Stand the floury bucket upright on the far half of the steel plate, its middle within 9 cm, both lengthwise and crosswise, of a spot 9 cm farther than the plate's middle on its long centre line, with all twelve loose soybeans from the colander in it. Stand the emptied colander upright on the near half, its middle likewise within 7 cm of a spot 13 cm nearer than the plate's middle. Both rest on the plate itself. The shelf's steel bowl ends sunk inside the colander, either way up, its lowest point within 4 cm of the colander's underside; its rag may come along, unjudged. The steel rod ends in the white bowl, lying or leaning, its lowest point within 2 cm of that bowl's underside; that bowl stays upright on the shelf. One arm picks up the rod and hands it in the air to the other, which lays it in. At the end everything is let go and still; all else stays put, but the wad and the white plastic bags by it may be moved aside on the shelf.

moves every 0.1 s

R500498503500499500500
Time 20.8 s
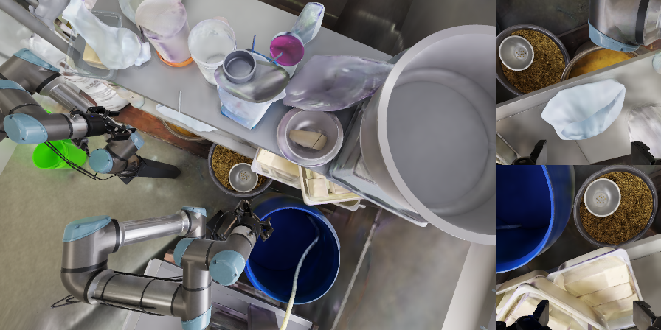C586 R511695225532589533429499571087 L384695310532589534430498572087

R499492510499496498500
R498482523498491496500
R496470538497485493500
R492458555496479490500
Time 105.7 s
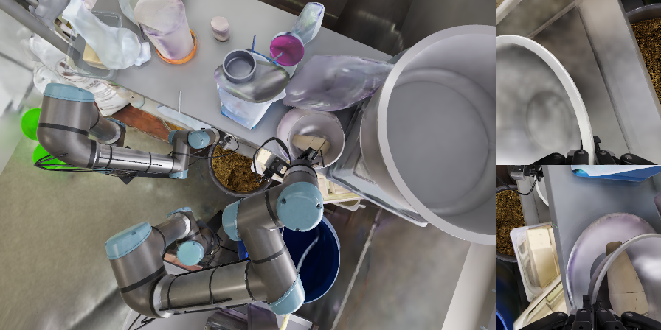C586 R541657266524591535552458574004 L474778321533588534439547436005

L499505499
L499505499
L499504499
L499503499
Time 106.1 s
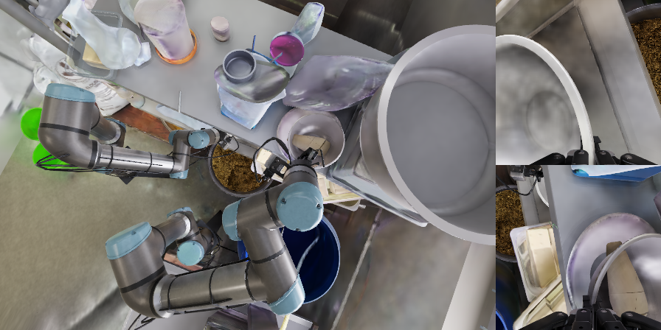C586 R541657266524591535552458574004 L474779321533588534439547436005

L499502499
L499502499
L499502499
L499502500
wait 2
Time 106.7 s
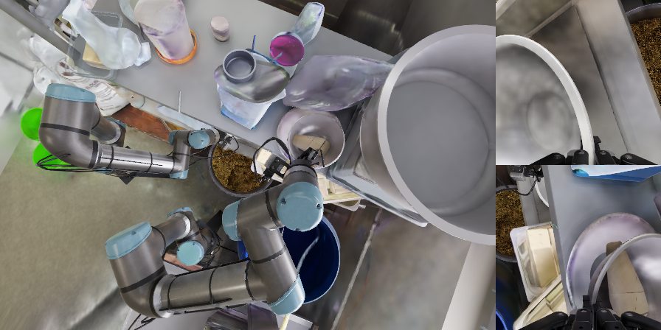C586 R541657266524591535552458574004 L474780321533588533439547436005

hold
hold
L500499500500500500526
L500499500500500500526
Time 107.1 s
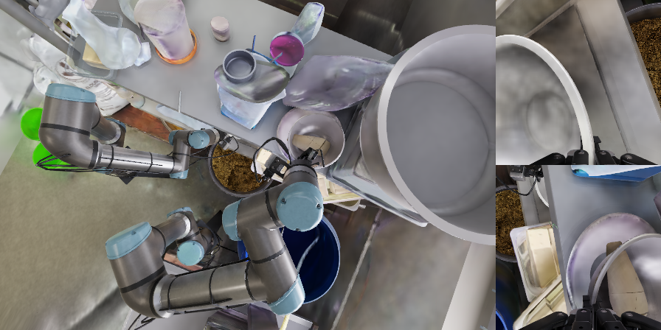C586 R541657266524591535552458574004 L474780321533588533439547436005

L500499500500500500526
L500499500500500500526
L500499500500500500520
L500499500500500500505
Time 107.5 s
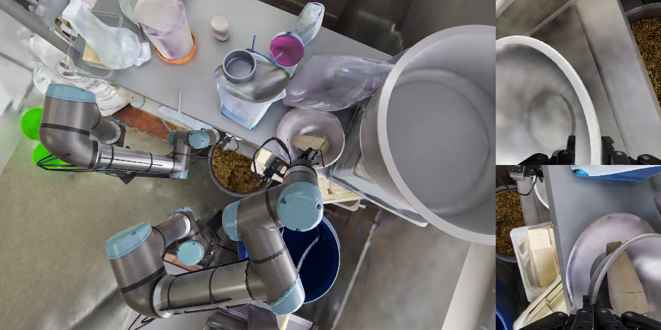C586 R541657266524591535552458574004 L473780321532588533439547436030

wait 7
L500499499
L499498499
L498494498
L497491496
L495487495
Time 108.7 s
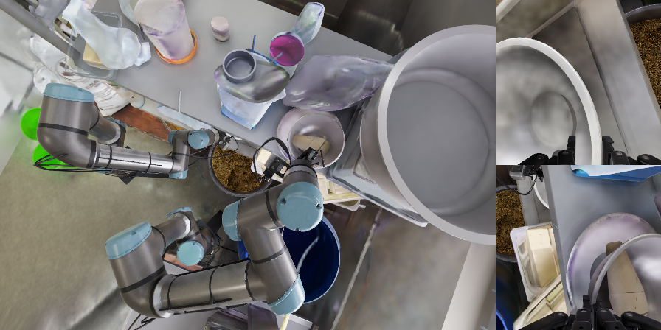C586 R541657266524591535552458574004 L473778320533588533439547436030

L493484494
L492483493
L491482493
L491483493
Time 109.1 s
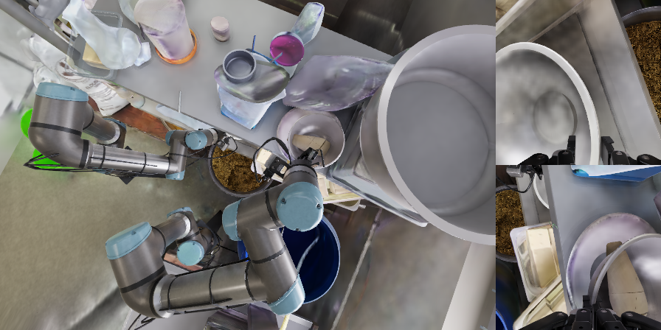C586 R541657266524591535552458574004 L472774319533588533439547436030

L492483493
L493487494
L494490496
L496494497
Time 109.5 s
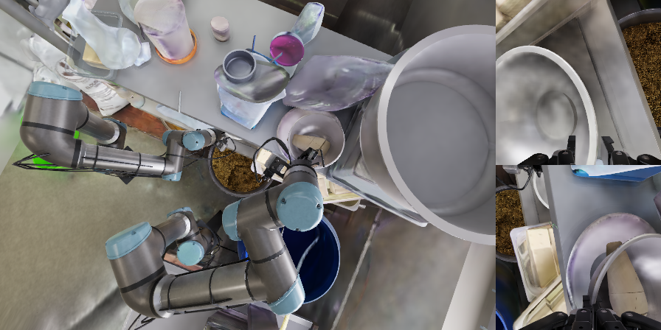C586 R541657266524591535552458574004 L471770317533588533439547436030

L497497499
L498499499
hold
hold
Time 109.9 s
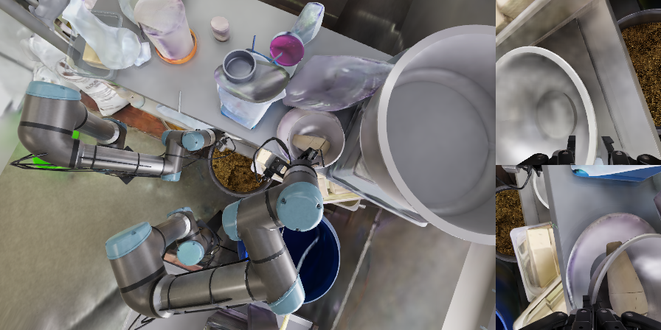C586 R541657266524591535552458574004 L470770317533588533439547436030

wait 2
L500498499500501501500
L502491494501504502500
L504479486502508503500
L507464477503512505500
L508448468504517507500
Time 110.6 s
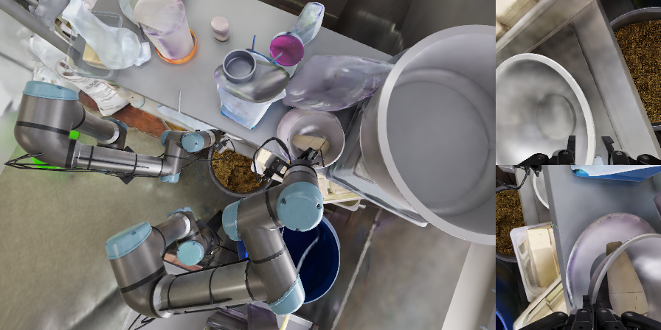C586 R541657266524591535552458574004 L470766314532589533434546440030

L506434460506521509500
L502420454507525510500
L496409449508528512500
L487399448509531512500
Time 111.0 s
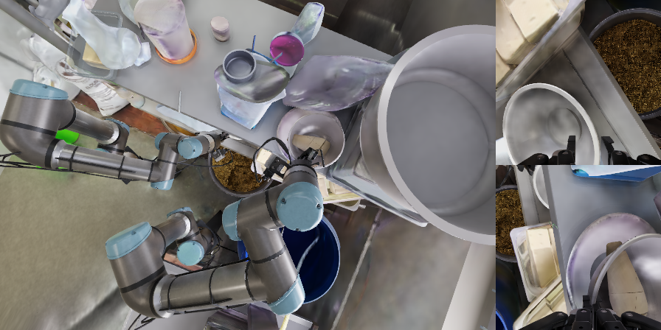C586 R541657266524591535552458574004 L471748304531590532420542457030

L478393448510533513500
L468390451510534513500
L459391456510533513500
L452395463510532513500
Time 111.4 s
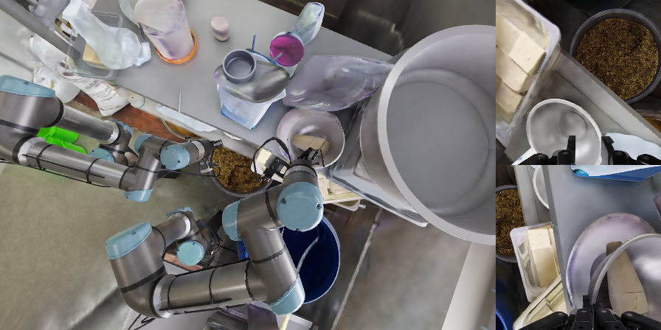C586 R541657266524591535552458574004 L464723292529590531408535484030

L448401470509530512500
L447411477508528511500
L450423483507524509500
L456438489506520507500
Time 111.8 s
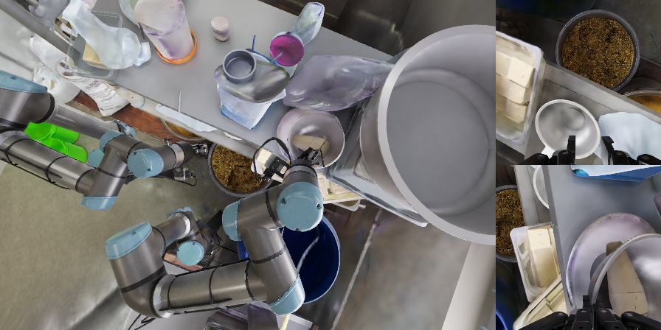C586 R541657266524591535552458574004 L452701285528591531404526509030

L467454493504515505500
L478470496503510503500
L488482498501506502500
L494490499
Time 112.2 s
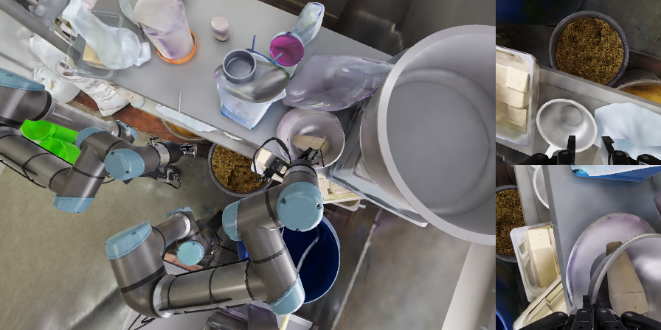C586 R541657266524591535552458574004 L446693284528591531404523519030

L498495500
L499497500
L500498500
hold
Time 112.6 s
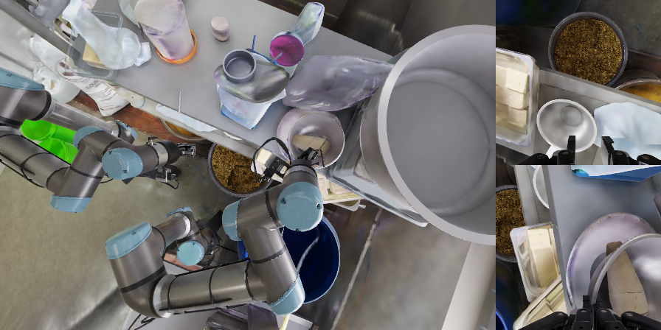C586 R541657266524591535552458574004 L445692284528591530405522520030

hold
hold
L500495507501498501500
L499482523502496505500
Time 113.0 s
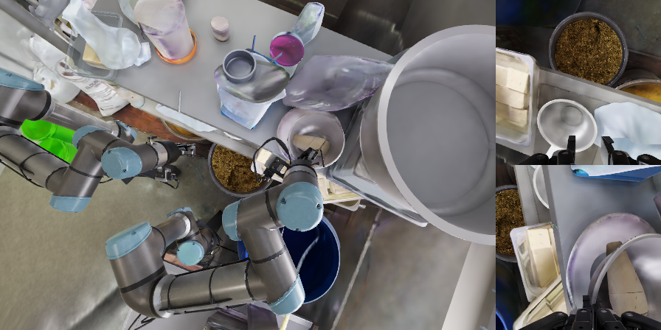C586 R541657266524591535552458574004 L445691285528591530405522520030

L495465546504492510500
L489450569505489515500
L480440583504487518500
L474440585503487519500
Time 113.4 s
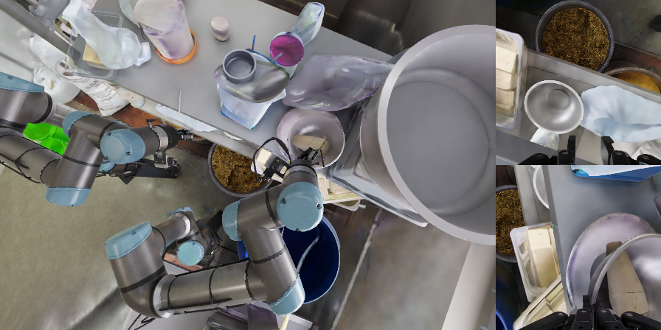C586 R541657266524591535552458574004 L443681299516592535401512513030

L474451572502489516500
L480466550501492511500
L487480530501495507500
L493490515501497504500
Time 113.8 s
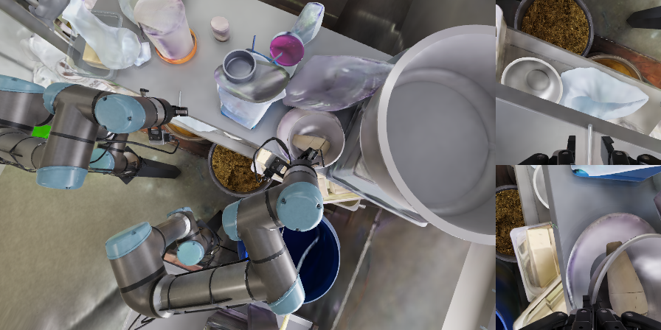C586 R541657266524591535552458574004 L438671313503593537400501505030

L497496507
L499499503
hold
hold
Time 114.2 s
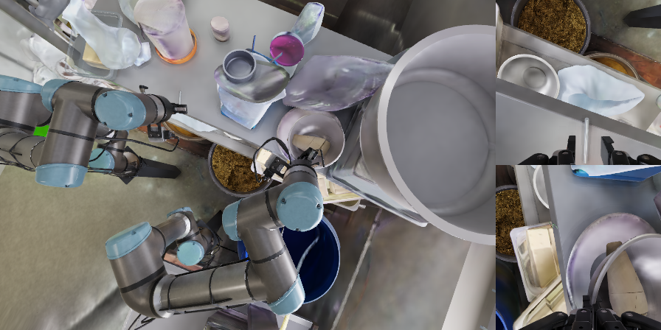C586 R541657266524591535552458574004 L437670314501593538400500504030

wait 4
L500502500
L500503500
L499507502
L498510504
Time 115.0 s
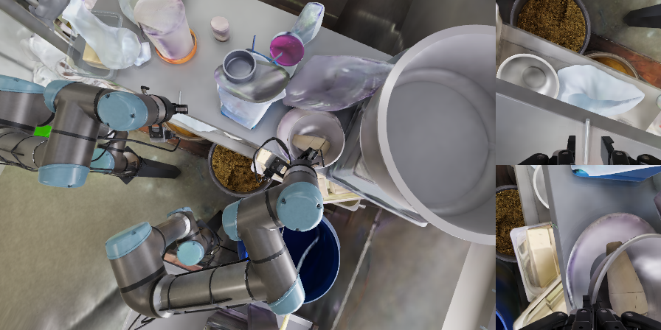C586 R541657266524591535552458574004 L438671314501593538400500504030

L498512505
L498513506
L498513506
L498513506
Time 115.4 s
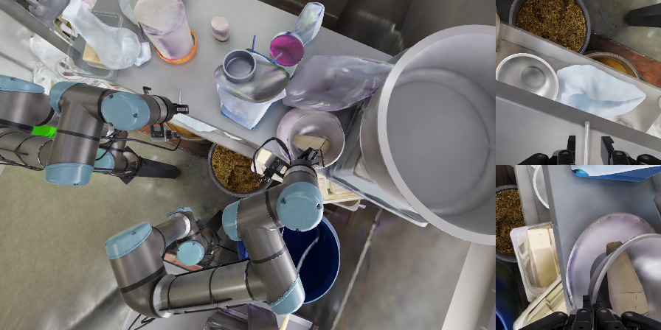C586 R541657266524591535552458574004 L437674315501593538400500504030

L498512506
L498511506
L498510505
L499507504
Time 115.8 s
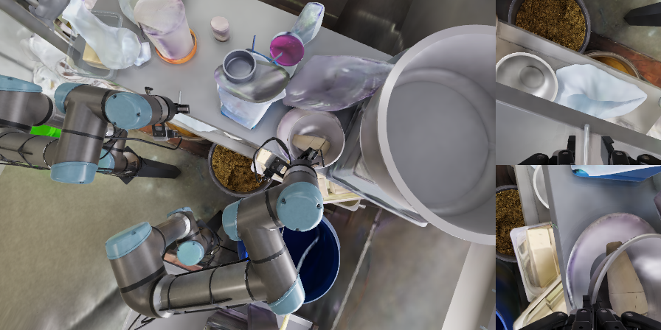C586 R541657266524591535552458574004 L437677316501593538400500504030

L499507503
L499506503
L499506503
L499506503
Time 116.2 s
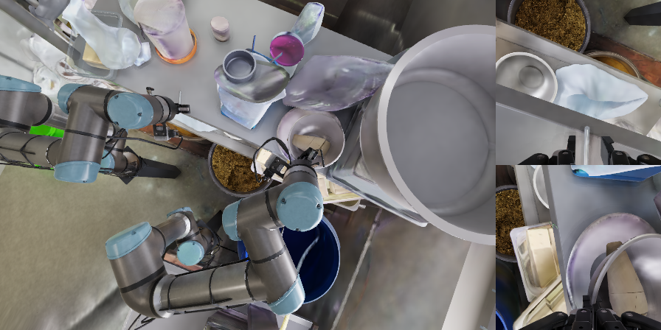C586 R541657266524591535552458574004 L437679317501593538400500504030

L499506503
L499505503
L499504503
L499504502
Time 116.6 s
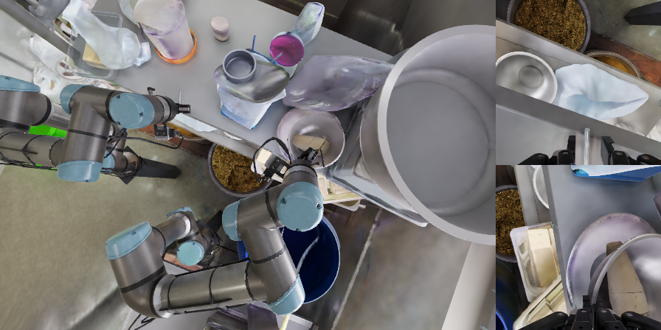C586 R541657266524591535552458574004 L437680318501593538400500504030

L499504502
L499504502
L499504502
L499503502
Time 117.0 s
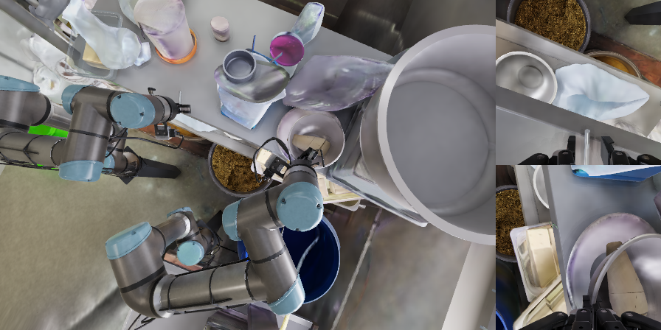C586 R541657266524591535552458574004 L437681318501593538400500504030

L499503502
L499504501
L499505501
L499505501
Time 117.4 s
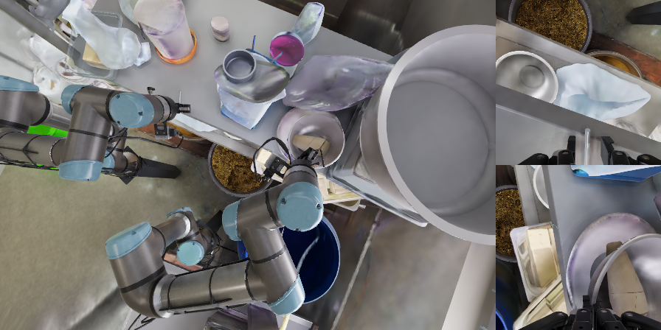C586 R541657266524591535552458574004 L437681318502593538400501504030

L499506501
L500500500500500500500
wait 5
L500501500
L500502500
L499502500
L499503501500499501500
L499503501
L499503501
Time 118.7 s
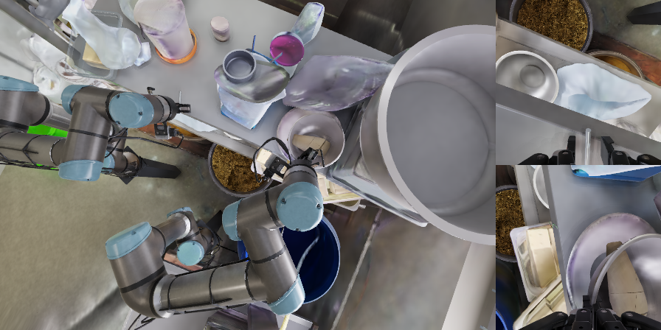C586 R541657266524591535552458574004 L437681318502593538400501504030

L499503501
L499503500
L499503500
L499503500
L499503500
L499503500
L499503500
L499503500
L499503500
L499503500
L499503500
L499503500
L499503500
L499502500
L499502500
L499501500
hold
L499500500
hold
L499500500499500501470
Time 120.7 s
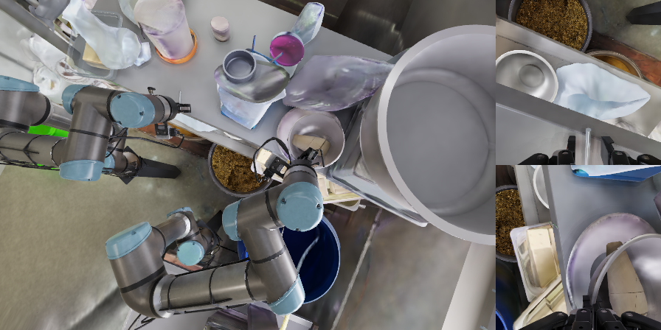C586 R541657266524591535552458574004 L437681318502592538400500503030

L499500500499500501470
L499500500499500500470
hold
L499499500500500500478
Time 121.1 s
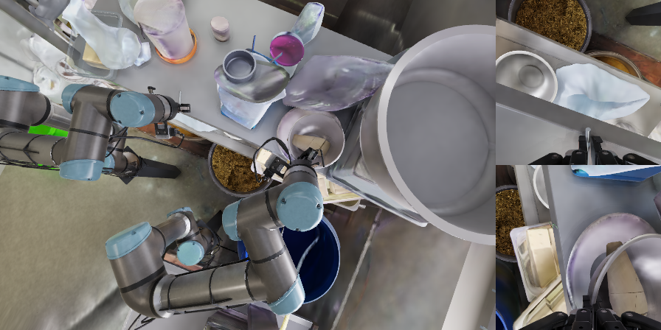C586 R541657266524591535552458574004 L437681318501593538400500503007

L499499500500500500492
L500499500500500500495
L500499500500500500495
L500499500500500500495
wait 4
L500499500
L500498500
L500495500
L500492500
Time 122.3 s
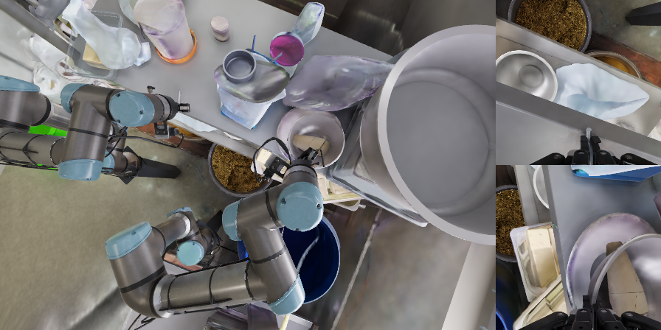C586 R541657266524591535552458574004 L437680318501593538400500503005

L500489500
L500486500
L500486500
L500486500
